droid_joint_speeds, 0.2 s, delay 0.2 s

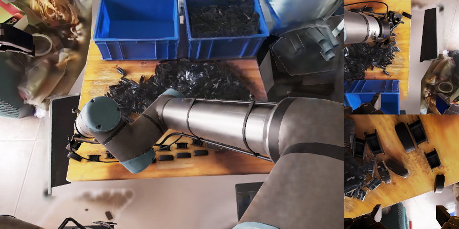R joints 138 -59 103 -164 -83 -12, 358 338 83, 24 46 -86, -89 46 0, 88. L joints 72 -125 111 -103 -82 -15, 380 364 429, 48 0 -87, 1 100 0, 87. Camera 69 66 753, 46 -3 -89, -3 -100 2

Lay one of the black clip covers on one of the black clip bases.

[-0.01, 0.01, 0.00, -0.01, 0.03, 0.01, 0.00, 0.00, 0.00, 0.00, 0.00, 0.00, 0.00, 0.00]
